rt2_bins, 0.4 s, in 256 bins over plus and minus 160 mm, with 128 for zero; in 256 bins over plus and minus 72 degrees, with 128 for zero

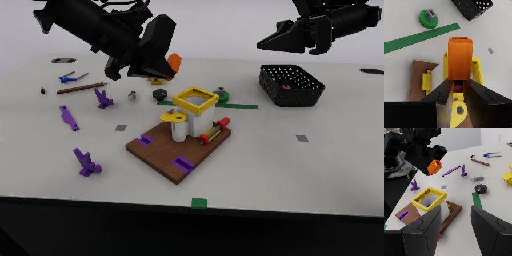R 363 -145 179, -9 96 -28, 98 3 -20, 34. L 280 59 140, 32 -70 -64, -54 -69 48, 14. Camera -110 -2 301, 80 2 -60, 4 -100 2

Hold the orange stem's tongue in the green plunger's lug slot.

0 128 128 128 128 127 128 153 147 90 128 117 111 108 255
